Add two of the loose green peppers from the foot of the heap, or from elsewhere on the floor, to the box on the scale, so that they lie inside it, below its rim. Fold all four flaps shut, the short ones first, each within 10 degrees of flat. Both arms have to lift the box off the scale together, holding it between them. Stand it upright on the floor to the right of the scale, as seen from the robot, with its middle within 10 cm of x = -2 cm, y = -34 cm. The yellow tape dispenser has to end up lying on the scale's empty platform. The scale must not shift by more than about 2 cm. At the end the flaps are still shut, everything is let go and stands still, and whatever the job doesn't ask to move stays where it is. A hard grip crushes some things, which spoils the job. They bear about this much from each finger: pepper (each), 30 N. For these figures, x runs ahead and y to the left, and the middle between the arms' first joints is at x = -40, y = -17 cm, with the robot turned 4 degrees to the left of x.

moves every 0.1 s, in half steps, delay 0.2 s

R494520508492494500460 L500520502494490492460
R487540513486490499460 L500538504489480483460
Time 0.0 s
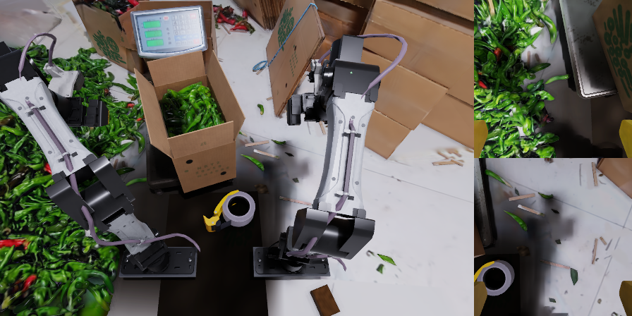C557 R545634366501589546600499501094 L401636368504590543600497498094

R475580527472480501464 L498578510478458467464
R460608538464468498482 L497606516470442457482
R452630548460462496492 L499628520462426452492
R450640550460458494500 L501634520458418454500
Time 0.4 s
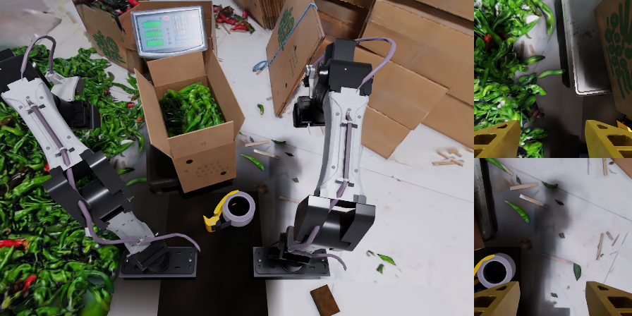C557 R543642369497593536600501506042 L400644368509593536599487510041

R450642548464456492500 L501636518456410458500
R450642546468456491500 L501636518456404462500
R448642544474456491500 L501640516455400468500
R448642544476456491500 L503642516453398474500
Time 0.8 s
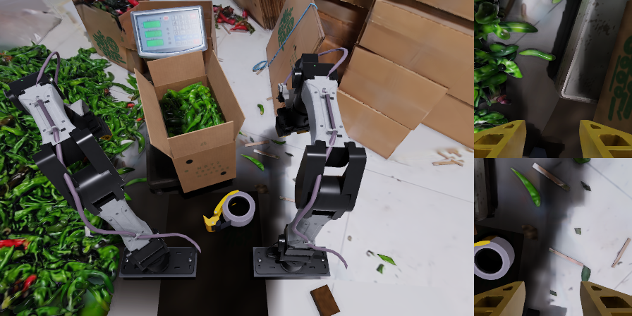C557 R536663377493599515597504523038 L400664370519596522585473545037

R450642542482456491500 L505646514453396478500
R450644542486456489500 L505650512453394482500
R454636536490460490500 L506640508457398486500
R456628534492462490500 L506632506460404490500
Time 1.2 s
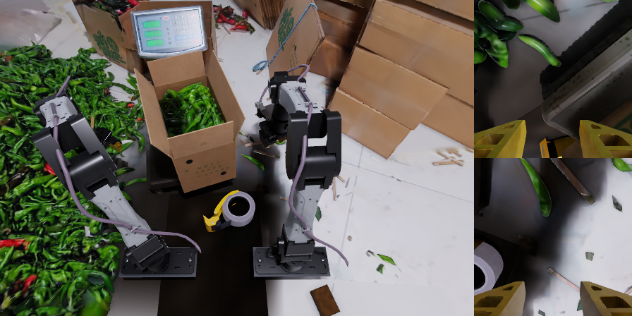C557 R526691386495600500589504545038 L399691374526596510544479587037

R469596523494470492500 L506596504468424494500
R477566517498476494500 L506568502476442497500
R487528513502484496500 L504534502484462501500
R492510510502488498500 L502518500490478502500
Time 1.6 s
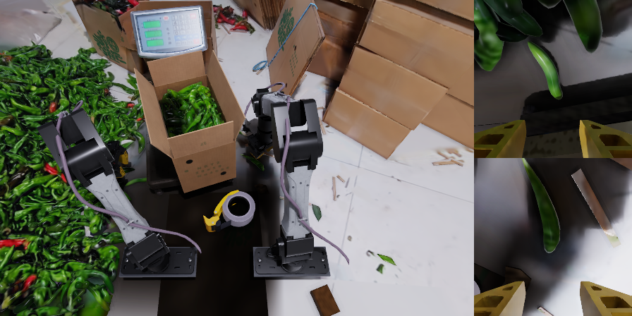C557 R520712391499600495581504559038 L400712375529596504502495600037

R494504506500492498500 L502510498494488502500
R494504506500492498500 L502510498496494502500
R494504506502494498500 L502510498
R494502508502494500500 L502508498
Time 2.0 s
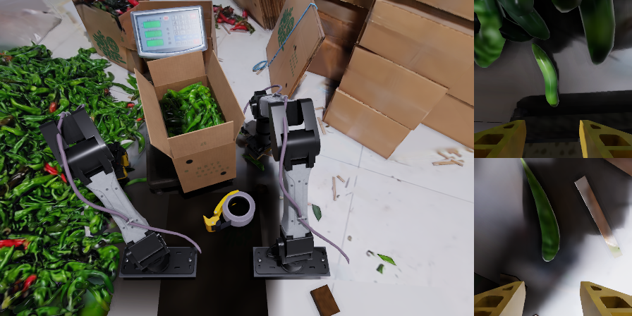C557 R519714392500600495579503561038 L400714375528596504491499600037

R494500506 L502506498
R496500506 L502506500
R498498506 L502504500
R498496506
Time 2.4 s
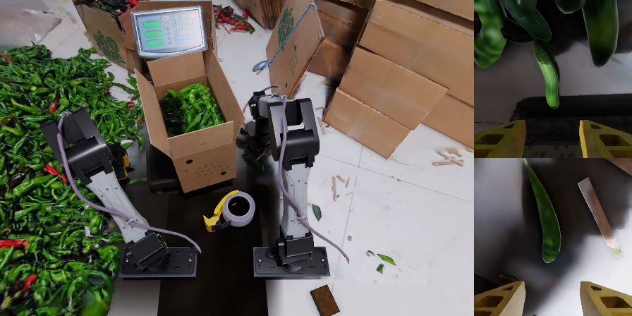C557 R519714392501600495578503563038 L400714375528596503489500599037

R498496508
R498496508
R500498504
hold
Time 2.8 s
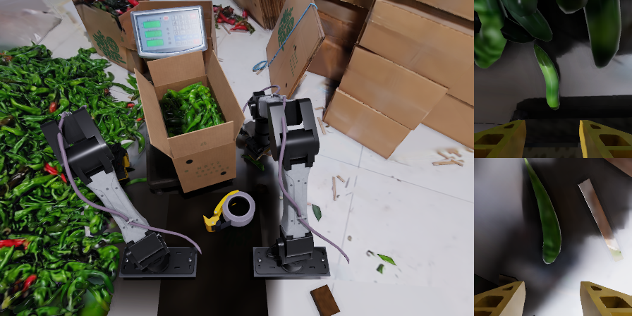C557 R519714392501600496577502563038 L400715375527596502489501599037

hold
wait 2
R500520496502502502500 L506518500500498504500
R498540494506504504500 L512536501500496510500
R501566482506504508500 L520556495495492512500
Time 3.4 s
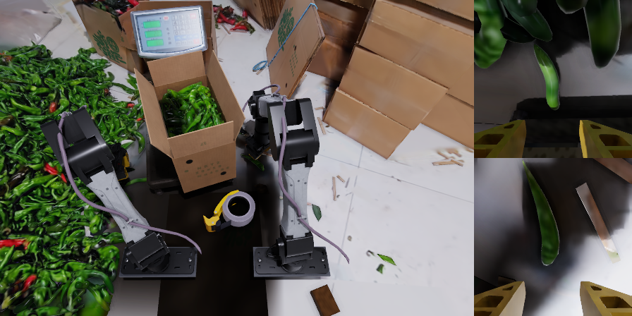C557 R519714393500600496577502564038 L400715375527596502489501599037

R502584466502506510500 L522568491493488514500
R502578468496506508500 L516564491494490510500
R500570468490504506500 L513556487492492504500
R499554476490504504500 L504540492494494502500
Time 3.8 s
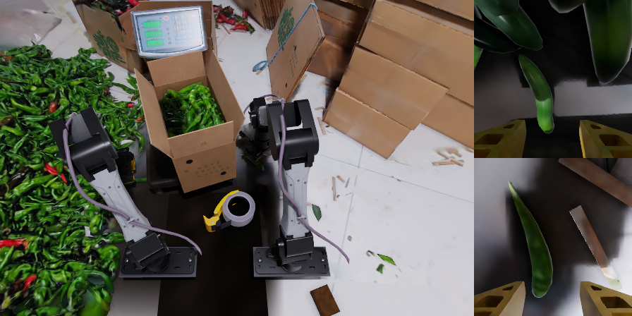C557 R518723395498600507577497563038 L403725376520598505488498599037

R499542478492504504500 L502528496
R501534480492504504500 L502522498
R501532480492504504500 L504522498
R501526480494504504495 L502516496498498500495
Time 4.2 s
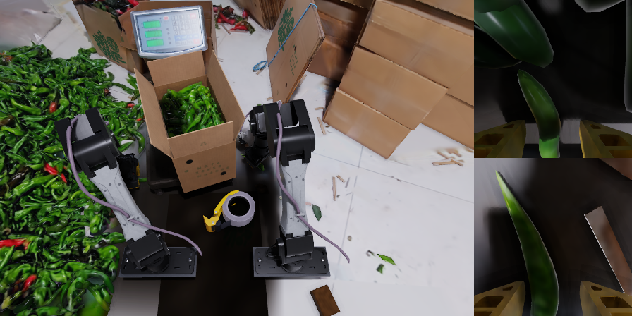C557 R518730395497600506577498563038 L405732375519598503485500599037

R501518482494504504495 L502512496498498500495
R503518480494504504492 L502512494498498498492
R505518480494506504492 L502510492496500498492
R507518480494506502492 L502510490496500498492
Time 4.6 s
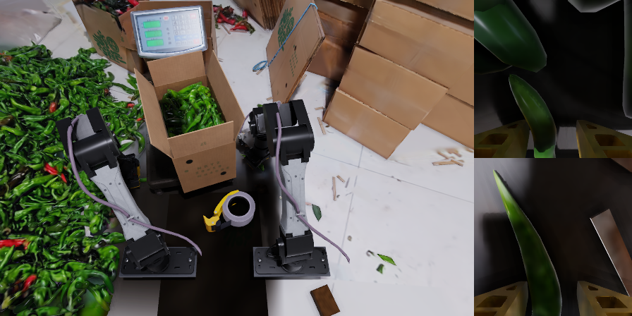C557 R517732394496600505577499563033 L405733376518598504485499599031

R507518480494504500492 L502512490496500498492
R507518480494504500492 L502512490496500498492
R509516480494506500492 L502510490496500498492
R509516480494504500492 L502510490496500498493
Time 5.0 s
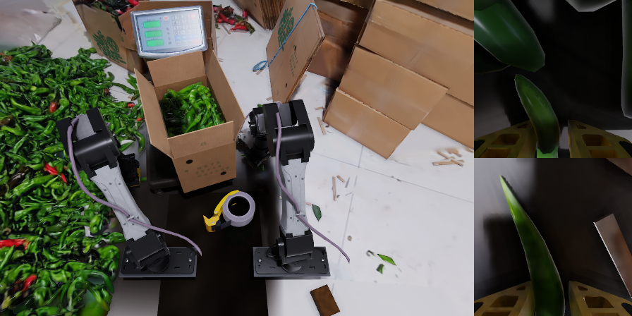C557 R516732394495600506577501564021 L405733376518598504485499599019

R509516478492504498493 L502510490496500500495
R509516478492504498495 L502510490
R509516478492504498500 L502510490
R509516478492504498500 L502510490
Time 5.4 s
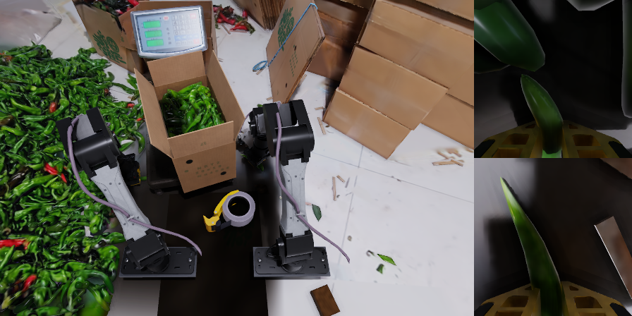C557 R516732395494600506577501563011 L405733376518598504485499599010

R509516478492504498500 L502510490
R509516478492504498500 L502510490
R509516478492502498500 L502510490
R509516478492502498500 L502510490
R509516478492502498500 L502510490
R509516478492502498500 L502510490
R509516478492502498500 L502510490
R509516478492502498500 L502510490
R509516478492502498500 L502510490
R509516478492502498500 L502510490
R509516478492502498500 L502510490
R509516478492502498500 L502510490
R509516478492502498500 L502510490
R509516478492502498500 L502510490
R509516478492502498500 L502510490
R509496478492502498500 L500490490
R509474476492502498500 L498468490
R509440480494502498500 L494436492
R509408486 L486404499
R506398508508502500500 L475392523512500507500
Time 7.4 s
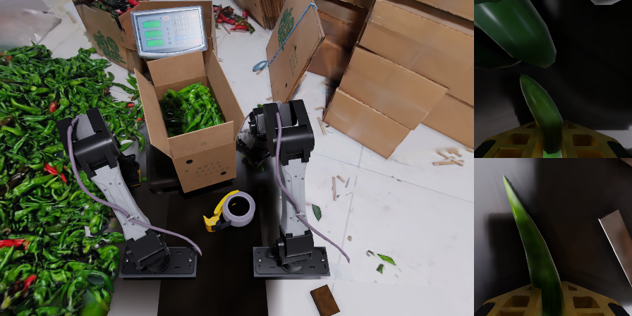C557 R517732392495600502578503563010 L406732373520598500485503599010

R501398528516502503500 L466390542520500511500
R500422532516502503500 L466416544522500511500
R501442530514502503500 L472438533518500509500
R501454528514504503500 L477450527516500509500
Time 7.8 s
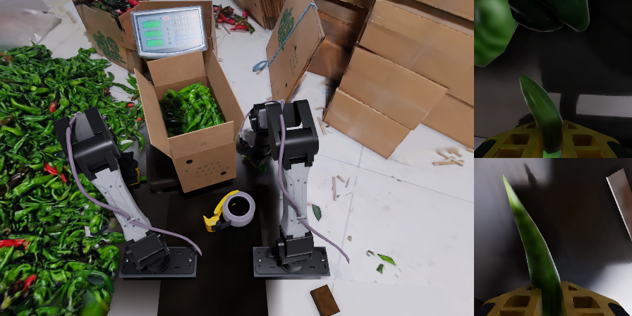C557 R518724388497600497578505563010 L407724371522597495485508599009

R501454526512504503500 L477452527514500509500
R501454526512502503500 L477452527514500509500
R501454526514502503500 L477452527516502509500
R501460526514502503500 L479456525514502507500
R501474516508502502500 L483470515510500504500
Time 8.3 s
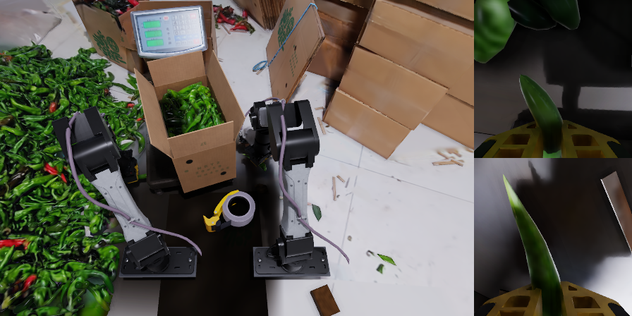C557 R518721389496600499578504563010 L406721372521598497485506599009

R502492506 L492488508
hold
hold
R498504498
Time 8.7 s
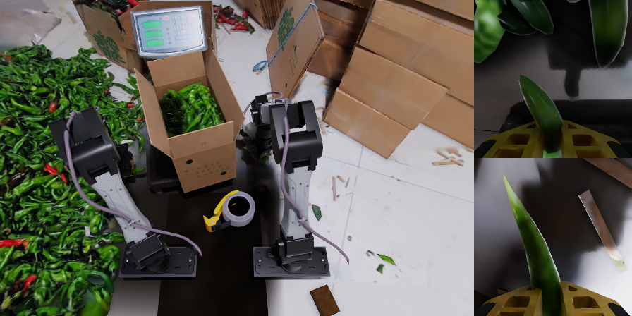C557 R518716392495600504578501562010 L404717375518598502485500599009

R498502498
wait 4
R498480500500504502500
R496460502500506504500
R494414506502512510500
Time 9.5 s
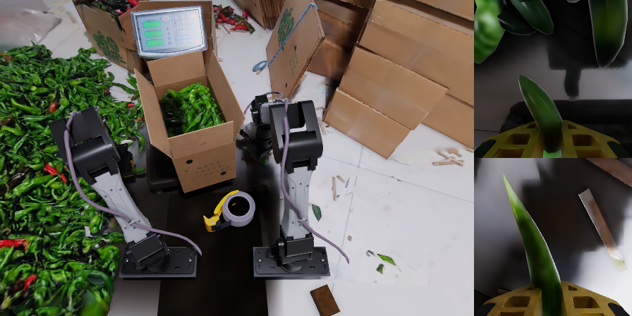C557 R518716392496600503578502562010 L404717375518598502485500599009

R491374516507516514500
R487342523515518519500
R485332525519520521500
R483336517519520523500
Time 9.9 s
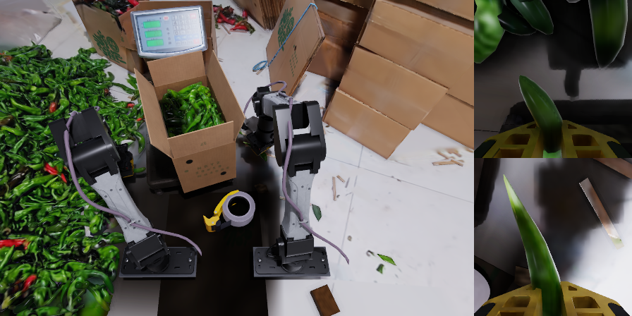C557 R518703391493600500582506557010 L404717375518598502485500599009

R481340513519522523500
R480342509519520523500
R478340507521520523500
R474340505525518521500
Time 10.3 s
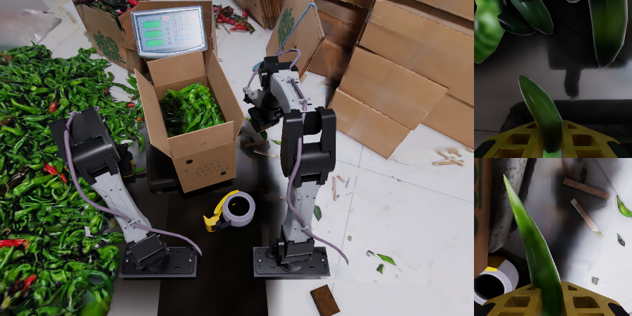C557 R516676393484598510587509549010 L404717375518598502485500599009

R470338503529516521500
R456342498531512519500
R444346491531510517500
R413370480525508515500
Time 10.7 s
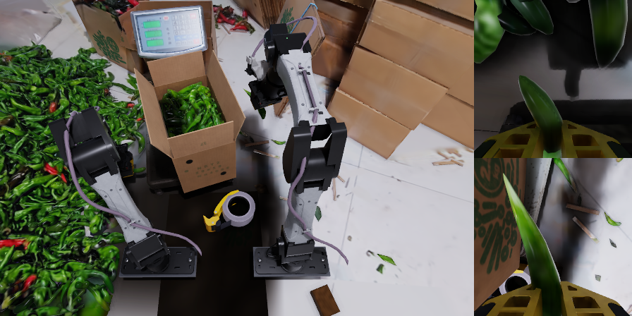C557 R514650394476594524590512542010 L404717375518598502485500599009

R393392473519508515500
R375454468502508508500
R369508472488512501500
R373578482470514491500 L504480498502498494500
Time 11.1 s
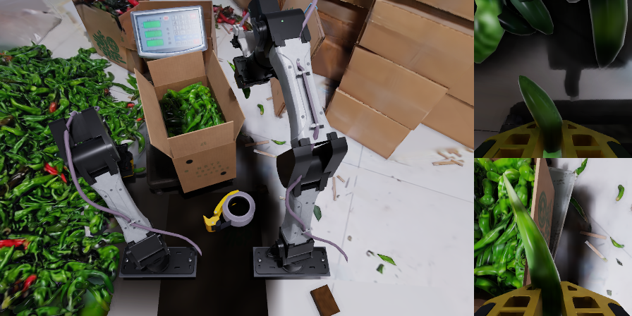C557 R499626390469586539590513542010 L404717375518598502485500599009

R382620488463518482500 L506460498504496490500
R408638492463520478500 L510414502513490481500
R424644490467520474500 L511370517525488477500
R452636496475516479500 L511332529537484474500
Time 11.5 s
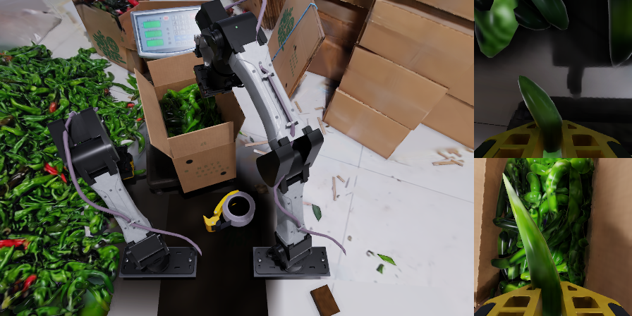C557 R480631385469590530590517540010 L405716373521598500484504599009

R470626499483512481500 L514322533541484472500
R490608500489508485500 L523322529543484470500
R500590496495504488500 L527326525545486470500
R502568492498500492500 L531324523549488472500
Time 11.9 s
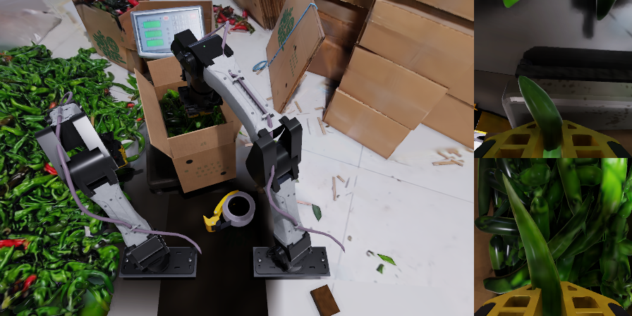C557 R469652384479596519594515531010 L406692372536593512474497596009

R505548488500500494500 L531320523551490474500
R505522488502498496526 L539318522553496482500
R502510490502498496526 L543320520555502489500
R502506490502498496514 L559328519556518507500
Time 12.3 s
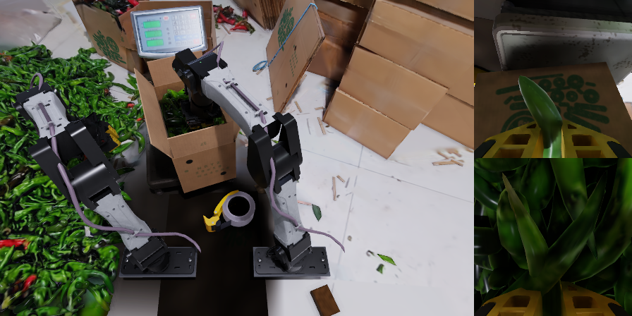C557 R469663384481597516595513529010 L409670373545584530465486593009

R500508492 L571336519555532523500
R502488492 L583368518548548542500
R500468492 L595396517539560556500
R500432494504498496495 L594430512529564563500
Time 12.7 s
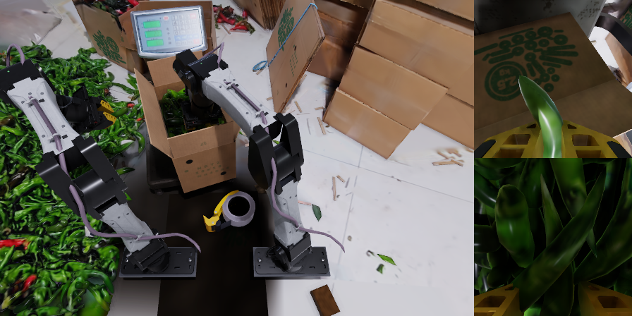C557 R469664384481597516595513529036 L416641377545575549473459587009

R492406506508498500495 L586452508523562571500
R500402492516500503492 L580474506518564575500
R509412476520500503492 L576486504514564577500
R533420439520500499492 L572504505510566579500
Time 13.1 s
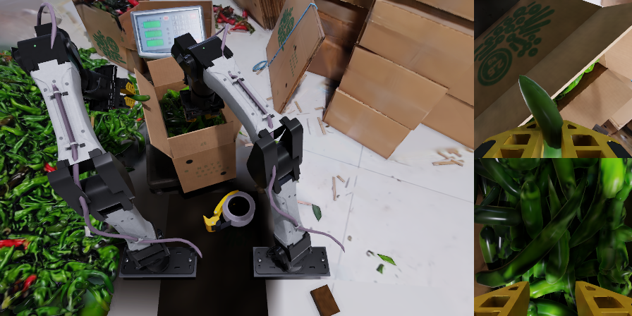C557 R471649381480596518595513530030 L433630380539580546517444581009

R550398418526502503492 L568518507506566578500
R567400399528504505492 L562548509496566578500
R573420393526504505492 L555568515490566580500
R567450403520504505493 L545598516482560575500
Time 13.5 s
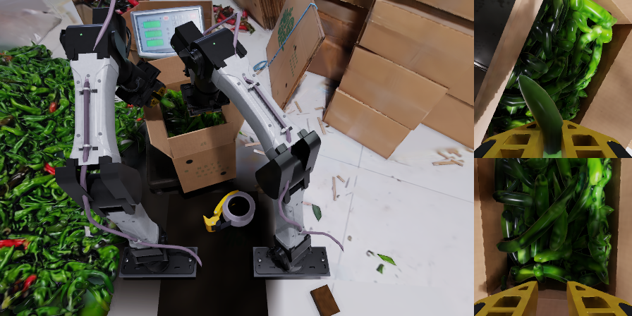C557 R474637374479594526594513531020 L447630381527588539559453566009

R558466417518504505494 L537622514479554571500
R539482444512504503495 L518618511483538555500
R526492465510504502495 L506602506488526539500
R511506488 L494580502495514526500
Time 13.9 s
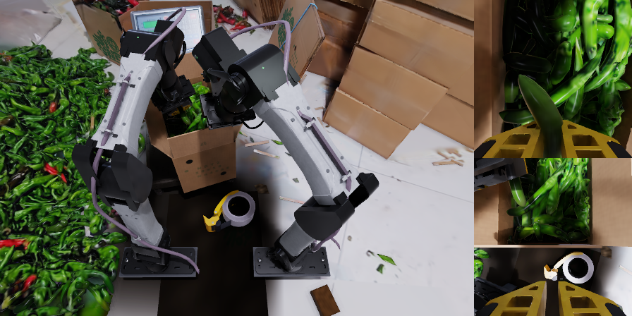C557 R486623355472587540593515532007 L458643383506596527589483541009

R502514500 L494568498497508516500
R496514506498500494500 L498554494500506510500
R494514506498500494500 L500540492502504508500
R496512506 L502518492504504506527
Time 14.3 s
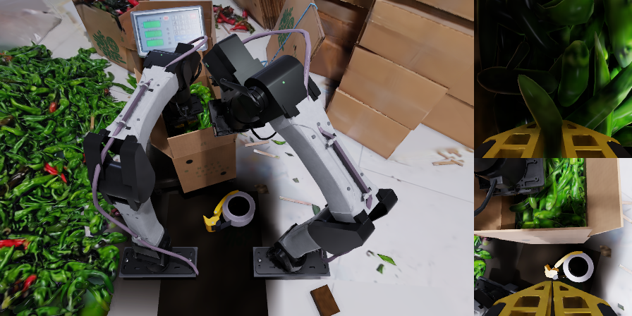C557 R490620350470585544593517532000 L459660384495598521594498533009

R496512506 L502504490504504504527
R496508506 L504494494504504504513
R496506504 L504492494504504504500
L504492494504504504500
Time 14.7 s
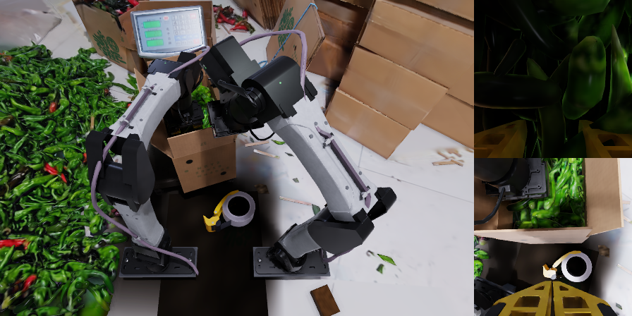C557 R490621350471585544594515532000 L459665384493598520594500533036

L504492494504504504500
L502492496
L500496496
L500482498
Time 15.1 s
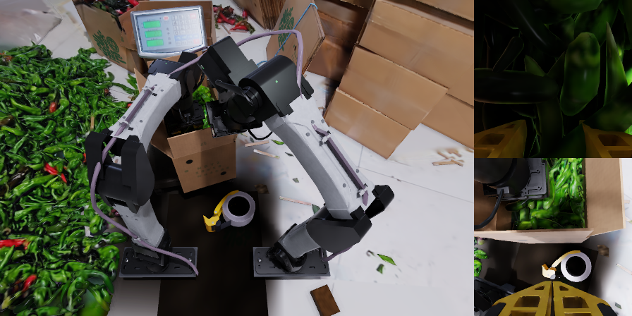C557 R490622351472586543594515532000 L459664383493597521595500532036

L500462498
L500426504502500498495
L503398518508500498495
L496394552520502501492
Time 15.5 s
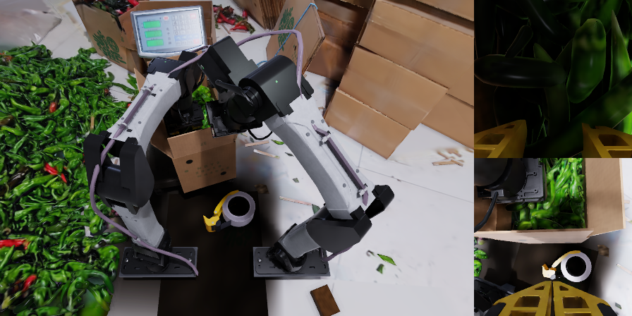C557 R489622351472586544594515532000 L459662381491598519595502532036

L486404583528504503492
L473424613534506510492
L460438628537506516492
L449454642539504520492
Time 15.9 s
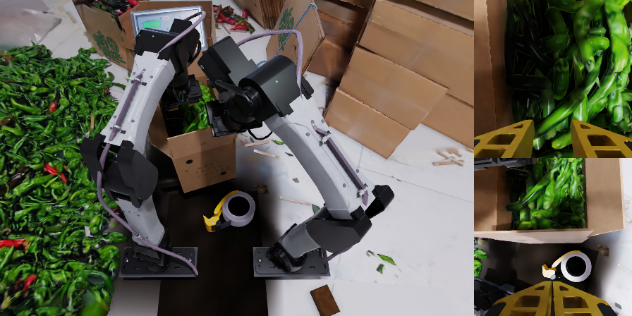C557 R489622351472586544594515532000 L459641389493594534596497529024

L447462646539502522492
L445476648537500520493
L443488649535496518495
L446508636527494511495
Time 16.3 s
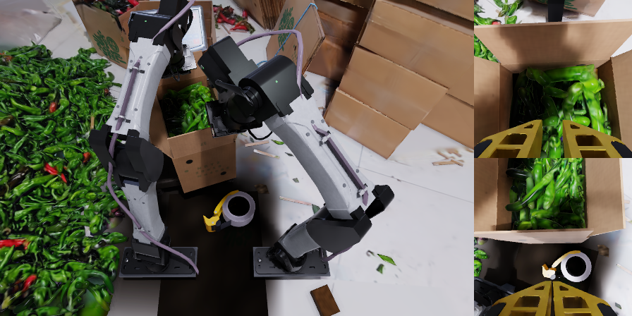C557 R489622351472586544594515532000 L454630411488581558597496526011

L448526624522490505495
L460532590512492499500
L469532567506492494500
L478520541502496494500
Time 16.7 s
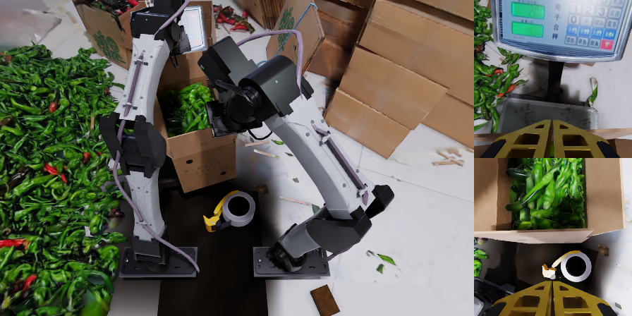C557 R489622351472586543594515532000 L448629431483568571596495527000

L485510527504498494500
L489508520
L491512516
L489518512
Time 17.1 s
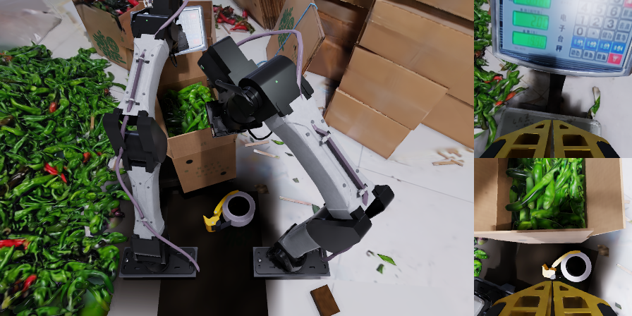C557 R489622351472586543594515532000 L446631437481566573595494530000

L489518512
L493518512
L498518510
L502516508
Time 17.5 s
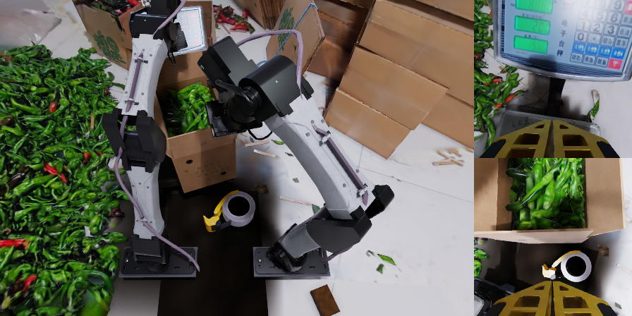C557 R489622351472586543594515532000 L444630438482565574595493530000

L502510506
hold
L498496500
hold
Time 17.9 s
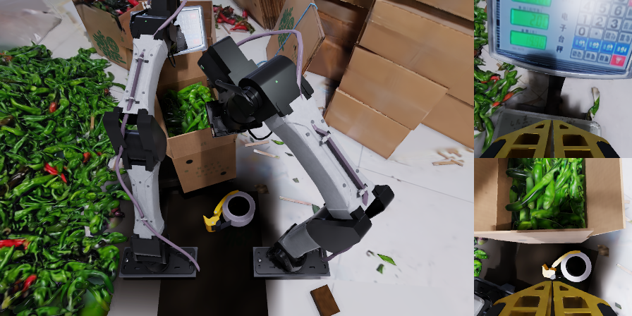C557 R489622351472586543594515532000 L444633439483567573595493529000

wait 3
R484512507494500496500
R467524516488500491500
R449554526485500485500
R442572531483502483500
R465584520490502490500
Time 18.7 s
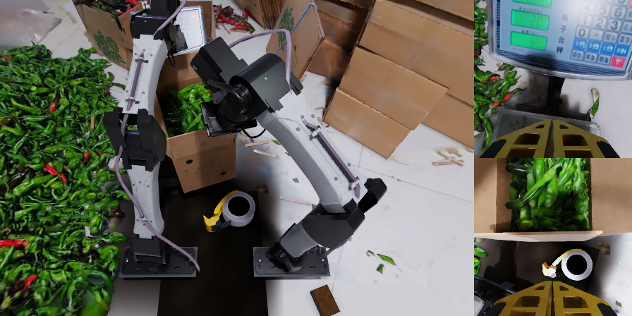C557 R486625352475588539594513532000 L444633439483566573595492530000

R489596512494504494500
R499574526498504496500
R498534544
R487514569
